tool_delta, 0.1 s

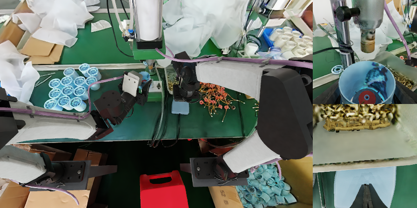R 123 547 274, 0 100 7, 100 -1 2, 0. L -48 426 298, 48 10 87, 88 0 -48, 51. Camera 604, 1 91 42, 100 -1 0

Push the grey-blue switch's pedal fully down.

R500500500 L495500502500498500489
